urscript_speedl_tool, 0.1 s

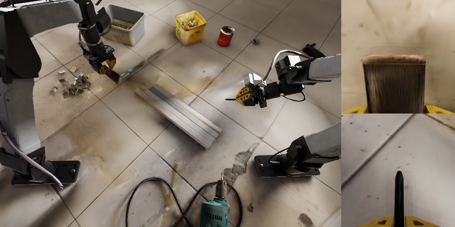R 279 507 347, -79 61 11, 10 -5 99, 6. L -278 494 491, -1 100 -6, 65 5 76, 34. Camera 552, 1 88 48, 100 -1 0

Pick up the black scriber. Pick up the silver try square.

speedl(in_tool([0.069, -0.050, 0.039, -0.34, -0.22, 0.24]), a=5) # right
rq_move(255) # right
speedl(in_tool([-0.133, -0.027, 0.007, 0.03, -0.02, 0.03]), a=5) # left
rq_move(255) # left
